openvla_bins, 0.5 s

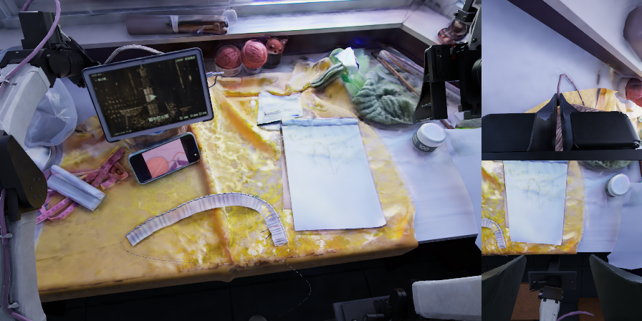R 326 -77 512, -9 -1 100, 99 -8 9, 87. L -363 -232 842, 9 -32 94, 73 -62 -28, 3. Camera 711, 2 -49 -87

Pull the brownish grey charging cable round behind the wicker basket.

128 128 128 128 128 128 255 127 128 129 128 128 128 100
